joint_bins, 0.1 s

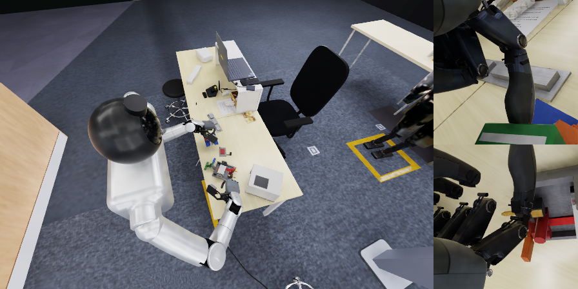R joints -42 -34 67 -82 30 26 -29, 322 -159 71, -31 13 -94, 40 92 0, 38, tips 22 90 51, 6 152 133, -22 87 78, -43 102 82, -63 120 75. L joints -6 -7 -5 -104 -68 -45 31, 386 242 102, 2 -6 -100, -94 -33 0, 19, tips 20 -60 63, 14 -129 133, -18 -101 59, -38 -117 63, -56 -130 67. Camera 177 -462 1081, 19 52 -83, 94 -34 0

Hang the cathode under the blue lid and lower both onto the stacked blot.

128 128 128 128 128 128 128 99 128 128 128 128 128 128 128 128 128 128 128 128 128 128 128 125 128 125 130 128 128 128 0 128 128 128 128 128 128 128 128 128 128 128 128 128 128 128
